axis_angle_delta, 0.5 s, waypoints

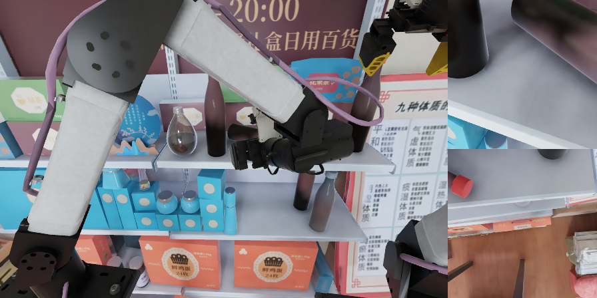R 278 -299 258, 46 -1 -89, -1 -100 0, 94. L 308 -51 68, 84 37 -39, 42 -91 4, 94. Camera -152 -37 311, 87 13 -47, 13 -99 -3

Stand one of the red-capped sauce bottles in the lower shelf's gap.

right position: 0.0 0.0 0.0
left position: 0.7 3.2 4.6; rotation: 0.45 -0.62 0.65 6.8; gripper: 9.4
